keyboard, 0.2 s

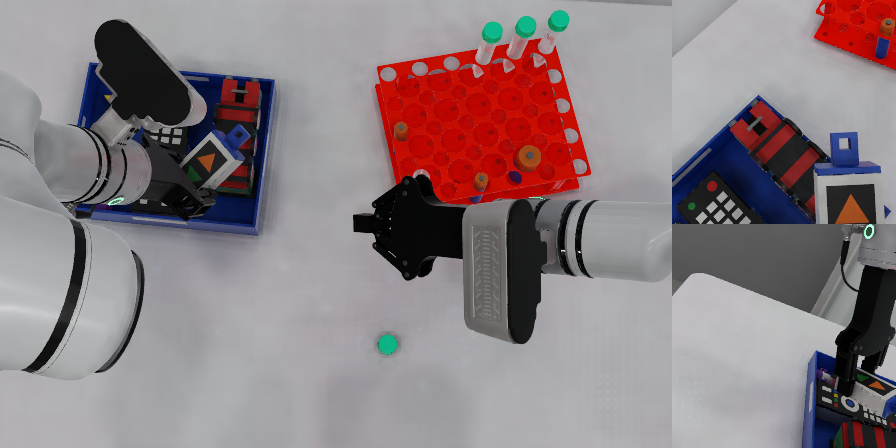R 26 750 210, -76 61 24, -1 -38 92, 0. L -144 805 270, 25 93 25, 64 3 -77, 38. Camera 932, 0 96 27, 100 0 0

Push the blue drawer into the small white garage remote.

L> a21 f5 w13 k4 q10 j2 x38
